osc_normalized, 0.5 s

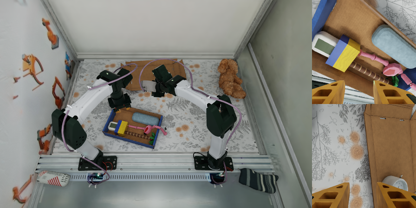R 377 12 152, 44 41 -80, 88 -3 47, 28. L 238 168 167, -3 -5 -100, 35 -94 4, 31. Camera -179 -1 946, 50 0 -87, 0 -100 0

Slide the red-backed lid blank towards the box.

[0.227, 0.019, -0.252, -0.104, -0.101, 0.035, 0.37, -0.010, -0.061, 0.000, -0.002, 0.002, -0.280, 0.36]
